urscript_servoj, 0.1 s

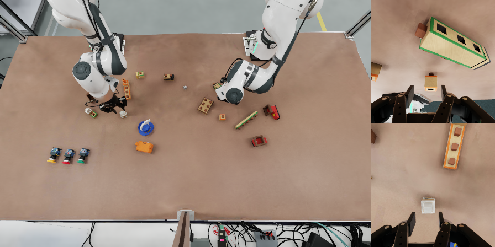R joints 67 13 -44 -143 21 153 162, 442 -364 74, 1 0 -100, -40 92 -1, 46. L joints -32 24 -4 -127 -11 107 -11, 240 290 60, -69 21 -69, -29 -96 0, 54. Camera 826 28 928, -33 -2 -94, 0 100 -2
servoj([1.1633, 0.2320, -0.7669, -2.4975, 0.3671, 2.6703, 2.8345]) # right
rq_move(123) # right
servoj([-0.5596, 0.4197, -0.0747, -2.2244, -0.1953, 1.8640, -0.1932]) # left
rq_move(101) # left

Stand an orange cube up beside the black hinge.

rq_move(124) # right
servoj([-0.5646, 0.4022, -0.0815, -2.2451, -0.2006, 1.8891, -0.1952]) # left
rq_move(102) # left
